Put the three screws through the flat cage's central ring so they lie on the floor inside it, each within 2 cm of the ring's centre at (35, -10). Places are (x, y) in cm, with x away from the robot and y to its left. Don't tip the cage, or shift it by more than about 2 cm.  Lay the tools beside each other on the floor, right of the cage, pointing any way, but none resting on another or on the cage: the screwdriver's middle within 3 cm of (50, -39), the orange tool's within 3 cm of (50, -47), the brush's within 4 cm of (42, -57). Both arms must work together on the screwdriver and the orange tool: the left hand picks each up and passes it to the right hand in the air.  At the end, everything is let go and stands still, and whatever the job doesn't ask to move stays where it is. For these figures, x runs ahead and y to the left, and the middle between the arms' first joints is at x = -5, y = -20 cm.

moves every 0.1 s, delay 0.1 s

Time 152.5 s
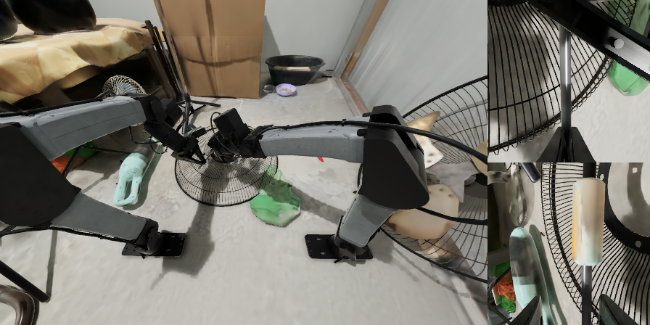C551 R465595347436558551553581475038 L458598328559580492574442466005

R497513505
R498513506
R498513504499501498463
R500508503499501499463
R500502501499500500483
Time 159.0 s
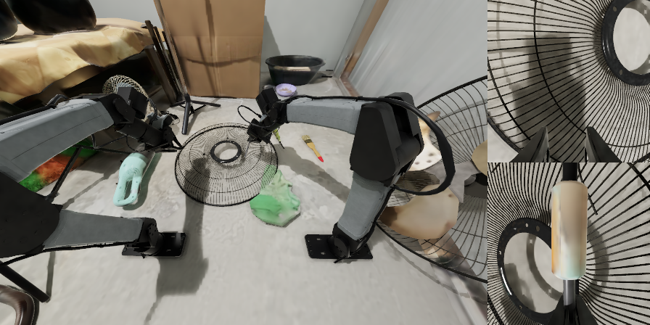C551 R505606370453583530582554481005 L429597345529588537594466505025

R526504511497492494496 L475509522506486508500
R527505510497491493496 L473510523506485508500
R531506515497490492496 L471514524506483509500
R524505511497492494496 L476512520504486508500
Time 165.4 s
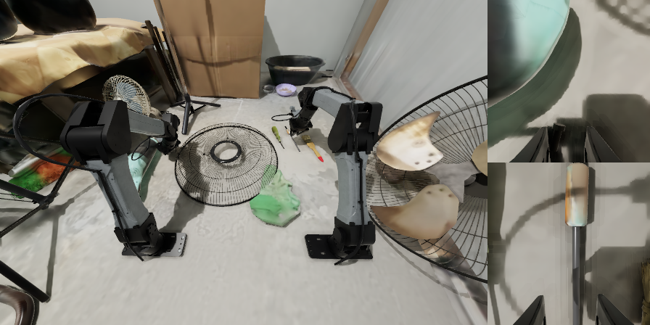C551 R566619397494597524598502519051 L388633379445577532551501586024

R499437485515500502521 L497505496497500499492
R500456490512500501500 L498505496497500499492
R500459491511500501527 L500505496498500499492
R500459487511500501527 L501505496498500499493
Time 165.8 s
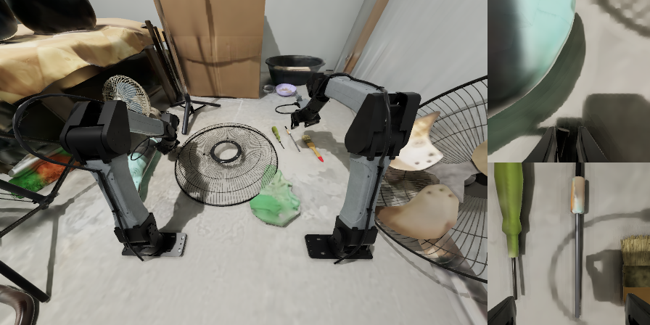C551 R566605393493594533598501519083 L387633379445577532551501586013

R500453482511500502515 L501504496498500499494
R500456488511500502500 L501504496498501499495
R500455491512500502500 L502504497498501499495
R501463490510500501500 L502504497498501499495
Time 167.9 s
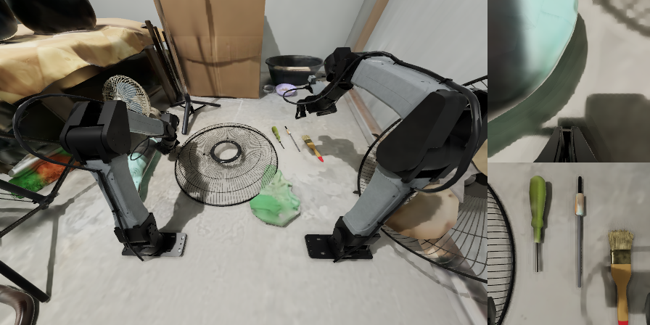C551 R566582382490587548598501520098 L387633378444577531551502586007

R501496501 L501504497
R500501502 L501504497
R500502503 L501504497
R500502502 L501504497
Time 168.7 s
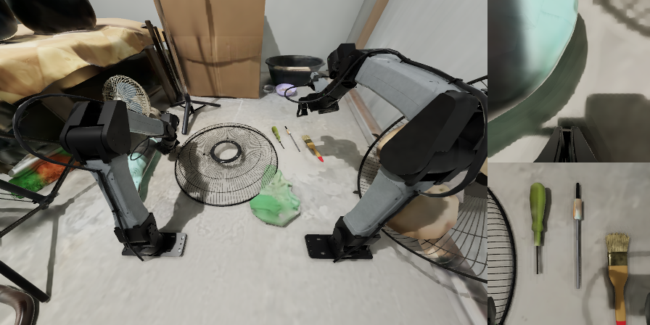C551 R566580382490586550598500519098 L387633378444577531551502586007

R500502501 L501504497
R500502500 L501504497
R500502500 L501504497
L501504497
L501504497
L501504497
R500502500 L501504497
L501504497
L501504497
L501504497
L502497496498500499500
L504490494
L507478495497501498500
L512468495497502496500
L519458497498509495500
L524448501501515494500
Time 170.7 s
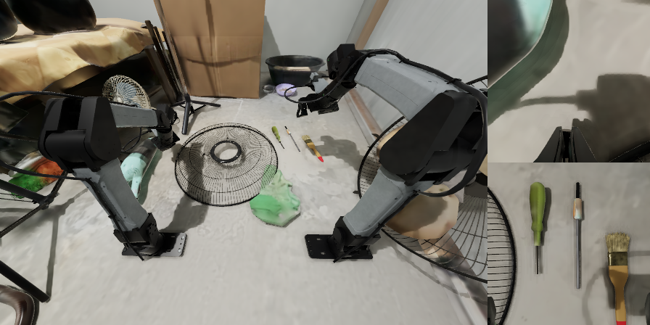C551 R566581382490586550598500519098 L399622374461587531569505572007

L543462502502519496500
L542464500502518497500
L543463500502518497500
L542462502503517497500
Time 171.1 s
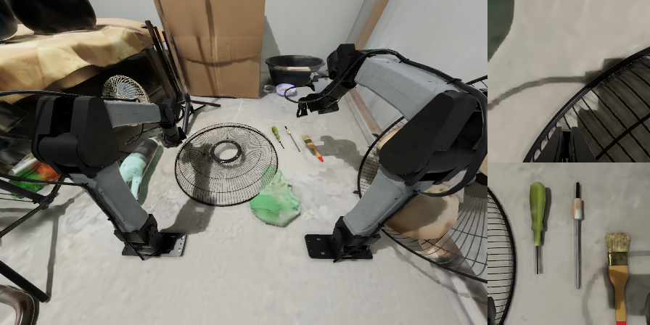C551 R566581382490586550598500519098 L412618372472591531582505558007

L545462503504518497500
L545464501504518497500
L542466500504516497500
L544468500503517496500
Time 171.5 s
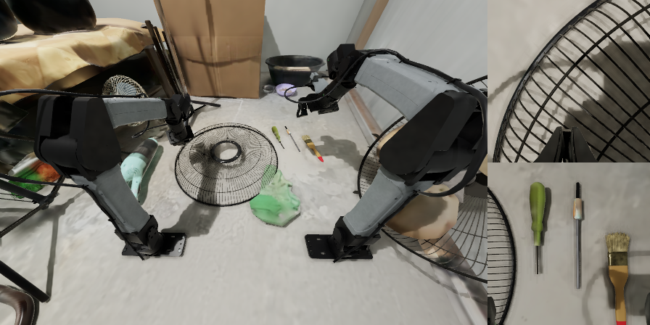C551 R566581382490586550598500519098 L425615370481593531591504542007

L546469500503518496500
L543470501503516497500
L546474499502517497500
L546479498501518497500
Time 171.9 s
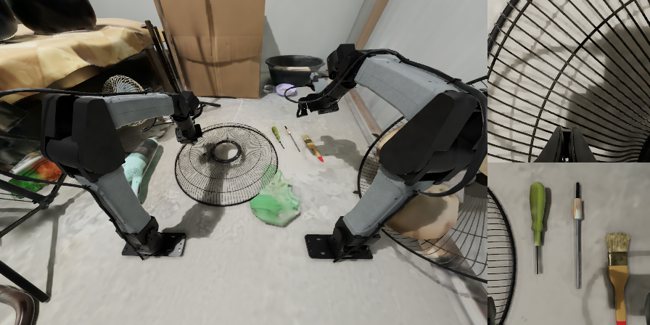C551 R566581382490586550598500519098 L438611369490595530596502526007

L542484498500517498500
L544491498499517498500
L546494498498518499500
L542494499499517499500
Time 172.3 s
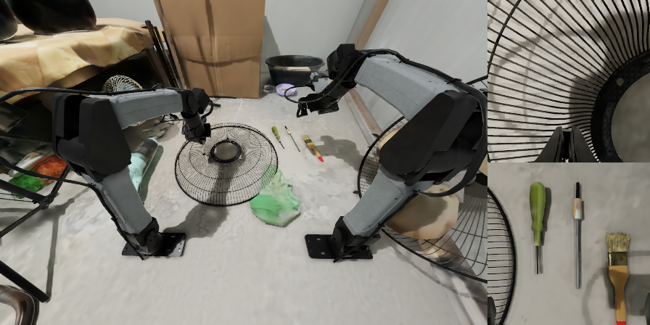C551 R566581382490586550598500519098 L450610367497596526600501509007

L542494499499517499500
L538494499499517499500
L536495500500516499500
L528494501501512498500
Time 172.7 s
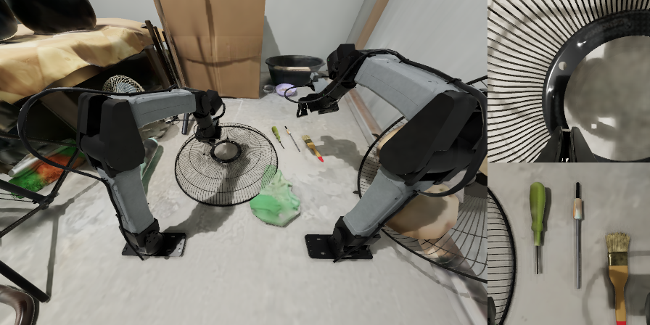C551 R566581382490586550598500519098 L461612366501598521600501493007

L524495501501511499500
L521495504502510499500
L521495505503509499500
L520496504503509499500
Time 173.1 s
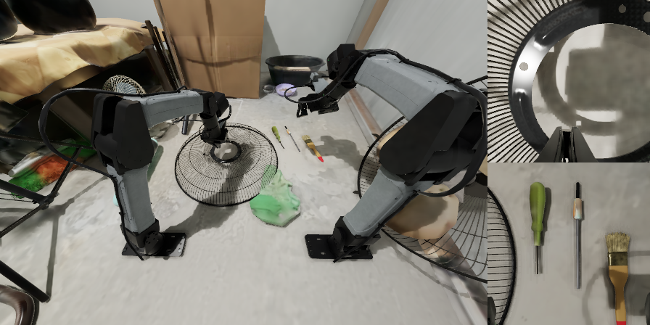C551 R566581382490586550598500519098 L466614365503598517599500483007

L518495504503508499500
L516493506503507498500
L514493506504506499500
L514495506504506499500
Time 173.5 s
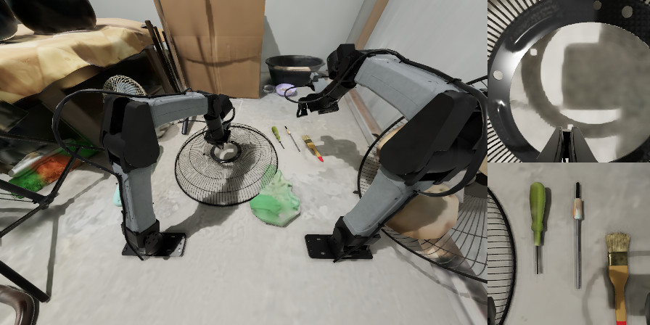C551 R566581382490586550598500519098 L468616365504599515597500478007

L513496506503506499500
L512495506504505499500
L511492506504503499500
L510489506505502498500
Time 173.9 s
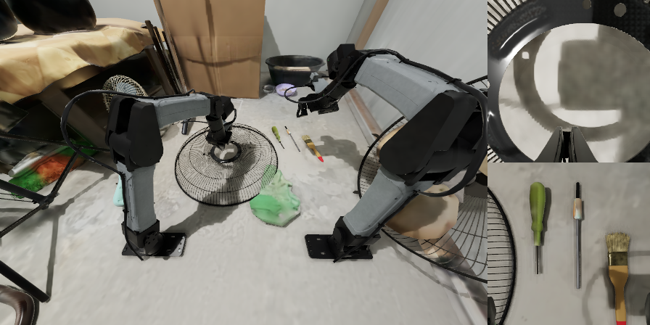C551 R566581382490586550598500519098 L469618365504599514597500474007

L510489506505502498500
L510489506505502498500
L509489506505502498500
L508490505505501499500
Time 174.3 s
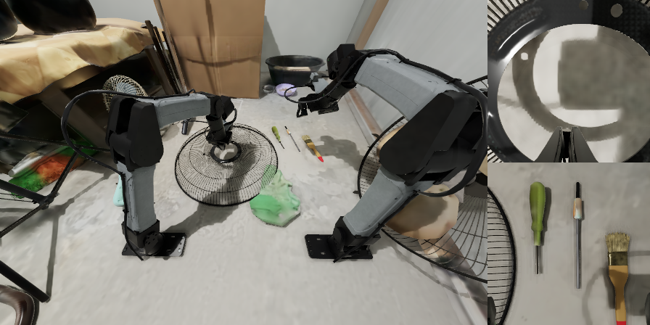C551 R566581382490586550598501519098 L470617366504599514596500473007

L505492504504501499500
L502493503503500499500
L501494504
L500494504
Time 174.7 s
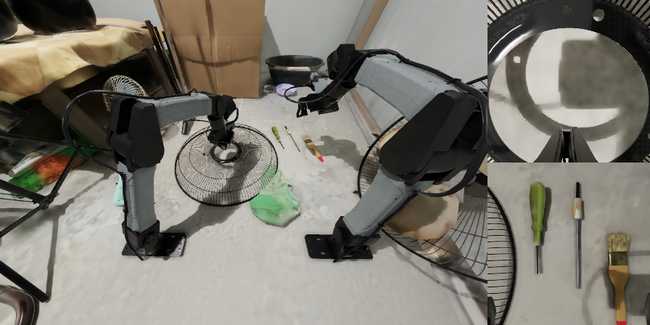C551 R566581382490586550598501519098 L472617365505599515596500472007

L500494503
L500495502
L499495501
L499495501
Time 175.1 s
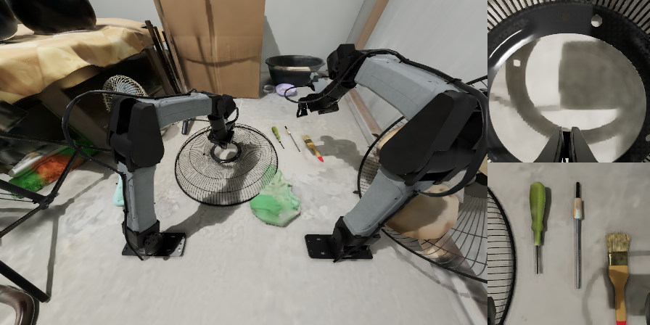C551 R566581382490586550598501519098 L472616366505599516596499472007

L499496501
L500496500
L500497500
hold
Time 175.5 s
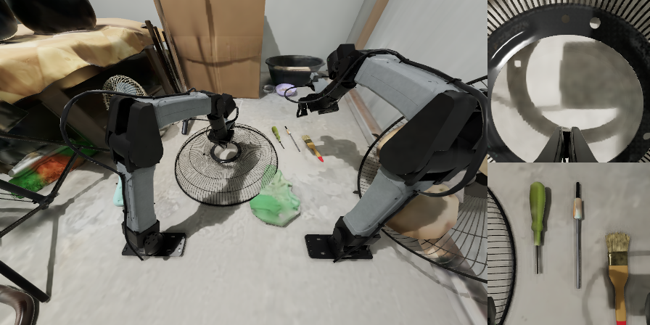C551 R566581382490586550598501519098 L472615366506598517596499472007

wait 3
L499507504
L498513508501500500500
L498527510
L497541510
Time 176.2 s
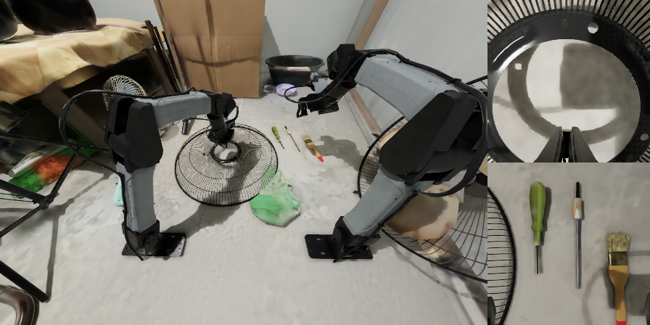C551 R566581382490586550598501519098 L473615368507598520596498472007

L493552504
L492557500496500502500
L494552499496500503500
L495546498496500503500
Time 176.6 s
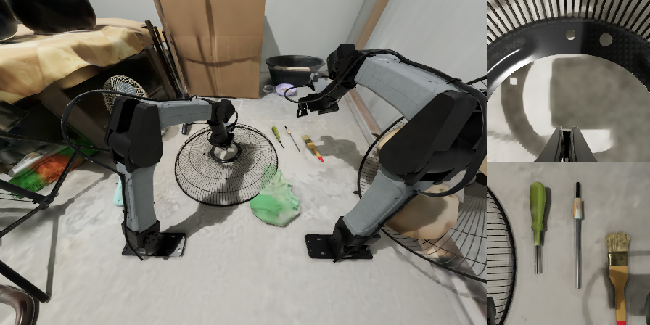C551 R566581382490586550598501519098 L472624369508598521596498472007

L495536498496500503500
L495529497496500503500
L494526496495500503500
L494526494495500503500
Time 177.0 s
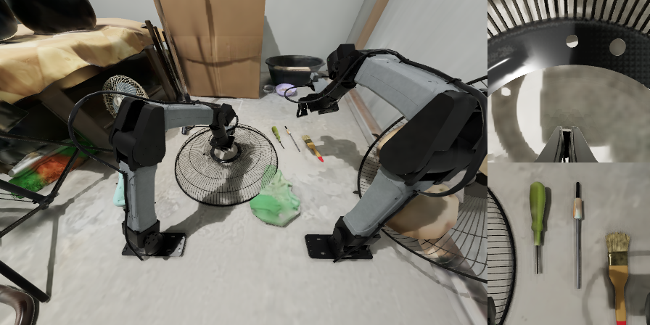C551 R566581382490586550598501519098 L472626370508597522596498472007

L494526494495500503514
L493524494495500503511
L495516496496500502507
L497505499
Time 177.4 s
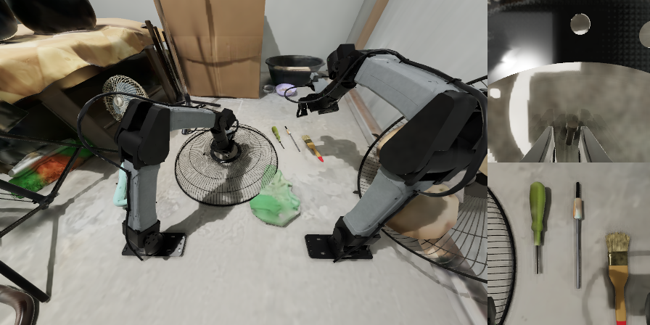C551 R566581382490586550598501519098 L471633368506598517596499472018

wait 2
L498495498
L497489497498500501500
L496477495
L496464495498500502500
L494448499502502502500
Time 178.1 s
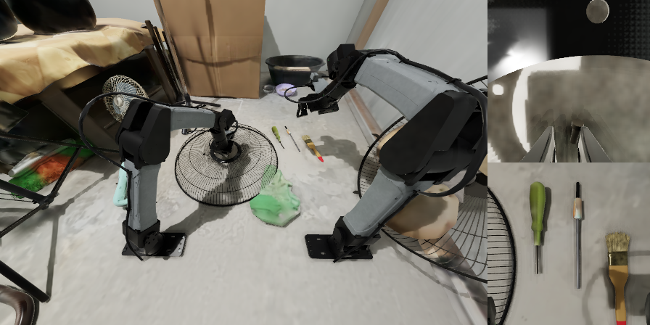C551 R566581382490586550598501519098 L470631367504599514596500473018

L492435502507505502500
L481438496509506502500
L470444489509506501500
L464454483508506501500
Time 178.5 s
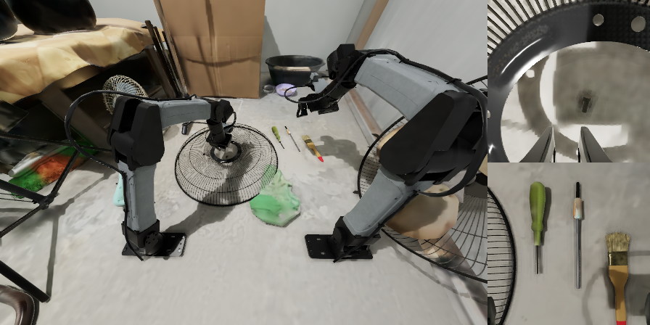C551 R566581382490586550598501519098 L466618368503598520595504469018

L460468479506506502500
L462476479505506502500
L463478481506507501500
L476479489506506500500
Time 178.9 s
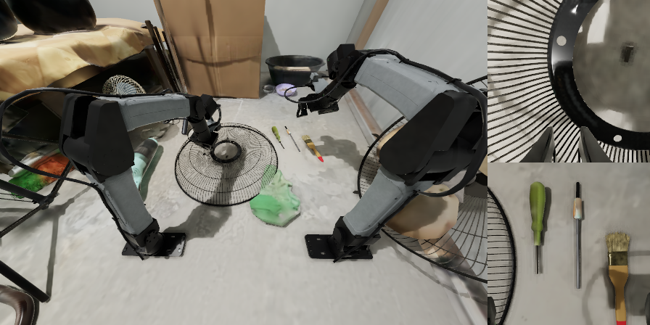C551 R566581382490586550598501519098 L451613360500598520594507466018

L477478491507506499500
L475479490507506498500
L467481483506506498500
L476480488506505498500
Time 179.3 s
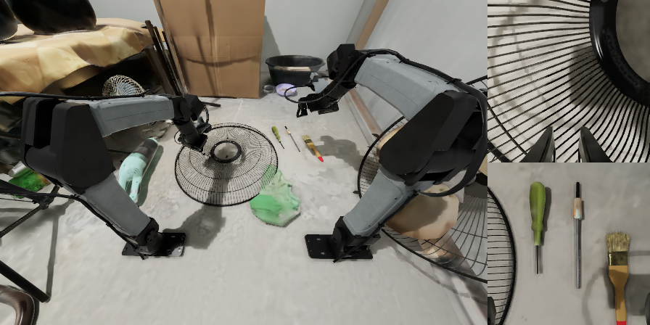C551 R566581382490586550598501519098 L440611356499597523593509463018

L479480489507506497500
L479482488507507497500
L471484483506507496500
L478483489506505497500
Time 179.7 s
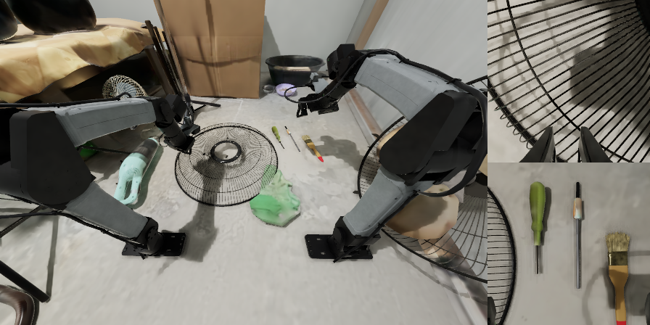C551 R566581382490586550598501519098 L429609351500597525592510462018

L480482490507507496504
L480484488506508496500
L473485483506508496500
L481485489506507497500
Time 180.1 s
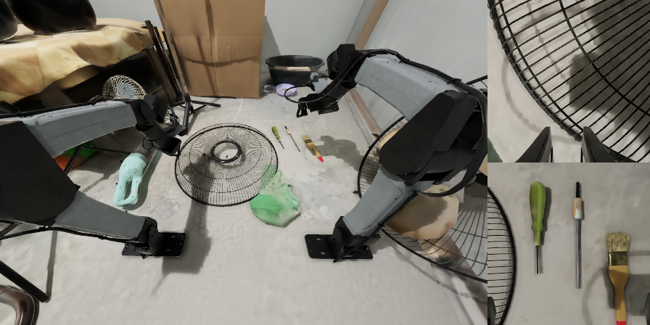C551 R566581382490586550598501519098 L418606348501596528591511460021

L483486488506508497500
L480487487506509496500
L472488483506508496500
L481487487506507496500
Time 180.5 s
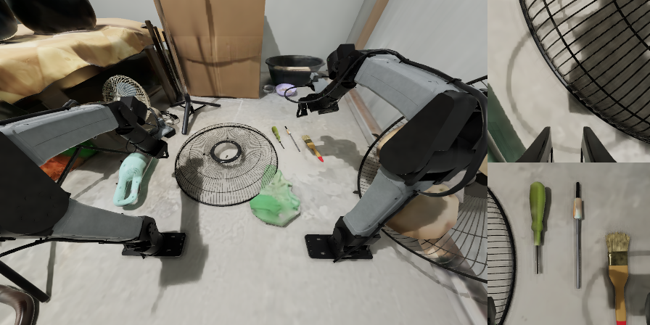C551 R566581382490586550598501519098 L407605344502595531591511459021

L485488488506510496500
L483489487506510496500
L474489484506509496500
L484489487506508497500
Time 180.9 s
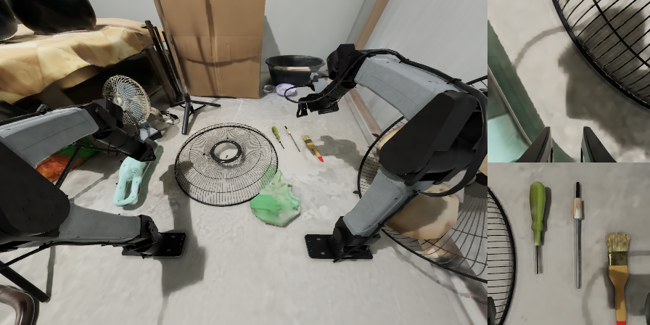C551 R566581382490586550598501519098 L396604340504594533590511458021

L487489489507510497500
L485489489507511497500
L475489486508509497500
L483490491507508498500
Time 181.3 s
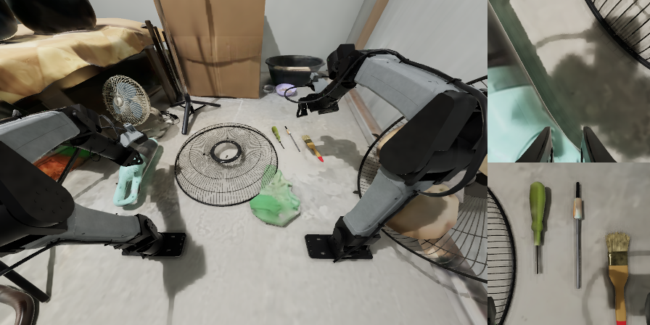C551 R566581382490586550598501519098 L386604334505593535589512455021

L485491494507510497505
L482493496508511497505
L472493493508509497500
L480490497508508498500
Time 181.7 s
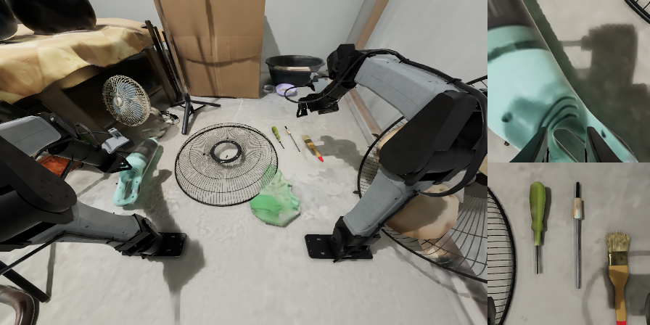C551 R566581382490586550598501519098 L376605329508593537587511453026

L481491500509509499500
L479493500510510498500
L471497497510509498500
L479495499509508498500
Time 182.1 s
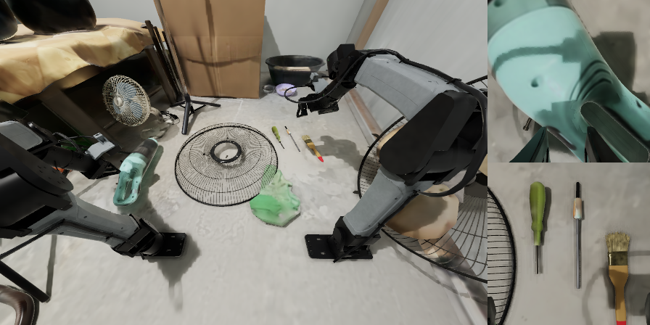C551 R566581382490586550598501519098 L365607326509591539586513450026

L482497502510509499500
L481500503511509498500
L473505501512509498500
L480501503511507498500
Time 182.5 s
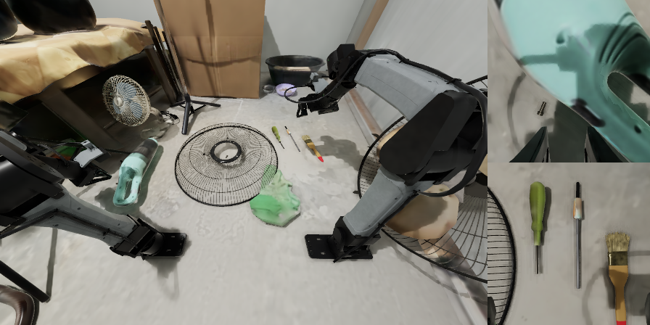C551 R566581382490586550598501519098 L357612322513590542584512447026

L483505508512508499500
L485506512512508499500
L482511512513508498500
L486507510511505498500
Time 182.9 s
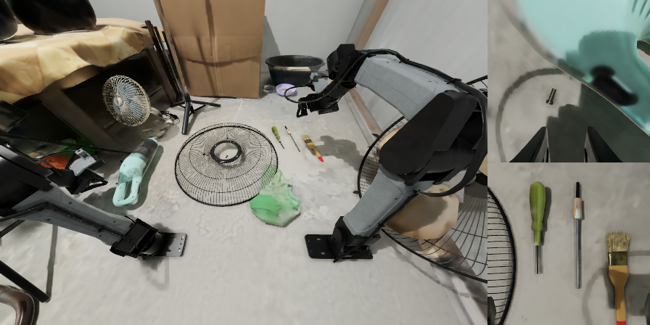C551 R566581382490586550598501519098 L351619321518588545581512443026

L492504512511505498500
L497500516510505498500
L498501517510505498500
L498501515509504497500
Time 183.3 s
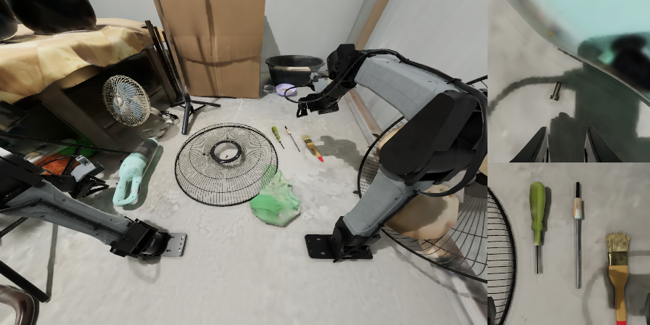C551 R566581382490586550598501519098 L348625322522586547579513440026

L499499514509503498500
L499493513508502498500
L501493513508501498500
L502494512507501497500
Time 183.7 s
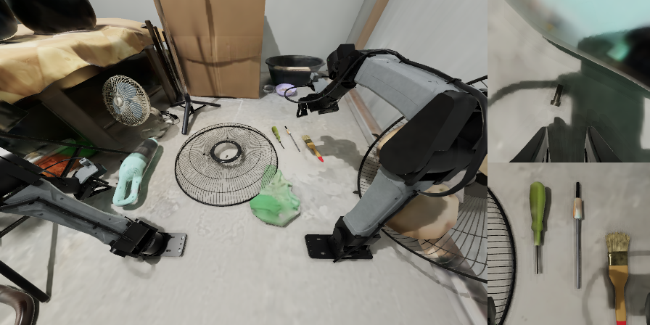C551 R566581382490586550598501519098 L348628323523585548578513439026

L503496512507501497500
L504498512507501496500
L504496512506501497500
L504494511506501497500
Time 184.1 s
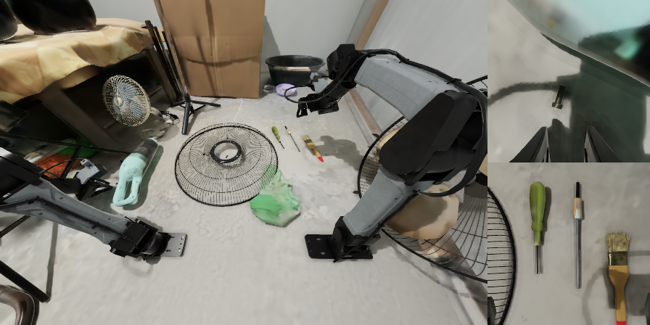C551 R566581382490586550598501519098 L348630323524584549578513439026

L505492510506501497500
L505491510506501497500
L505491510506501497500
L505491510506501497500
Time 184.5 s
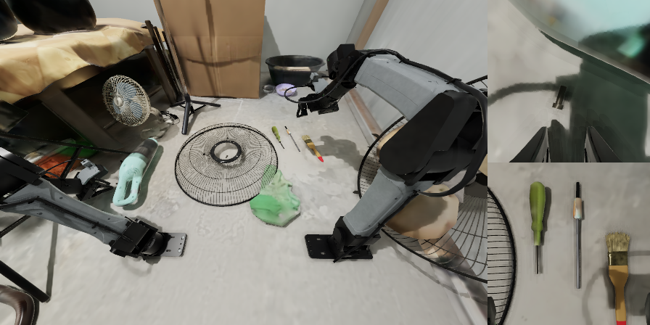C551 R566581382490586550598501519098 L348630323524583549578514439026

L505491509505501497500
L504493507503500498500
L503495504
L503497502
